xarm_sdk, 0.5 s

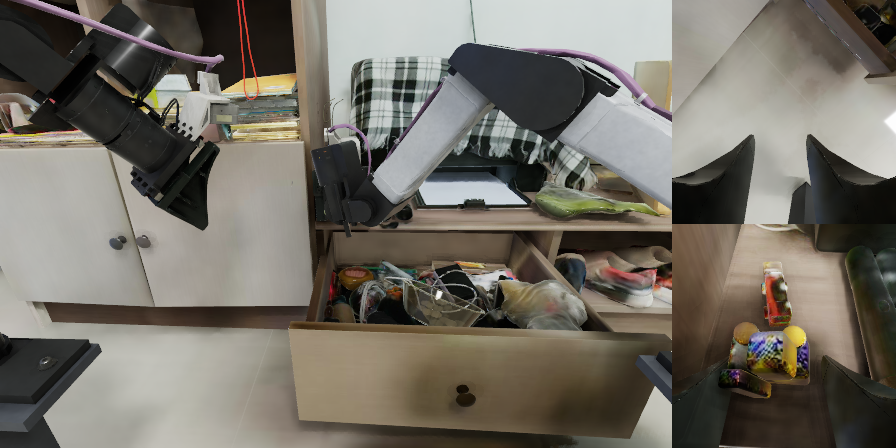R 455 31 19, 99 4 -17, 4 -100 2, 63. L 195 226 111, 54 -39 -75, -69 -71 -13, 39. Camera -244 -9 289, 91 8 -41, 7 -100 -4
right.set_servo_cartesian([455.2, 31.0, 19.3, 171.7, -80.3, 10.6])
right.set_gripper_position(620)
left.set_servo_cartesian([195.2, 225.6, 111.0, -170.1, -40.6, -50.6])
left.set_gripper_position(380)

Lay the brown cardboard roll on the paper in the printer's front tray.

right.set_servo_cartesian([389.7, 44.4, 62.3, 198.2, -68.9, -11.6])
right.set_gripper_position(627)
left.set_servo_cartesian([195.0, 225.8, 110.9, -170.1, -40.6, -50.6])
left.set_gripper_position(392)
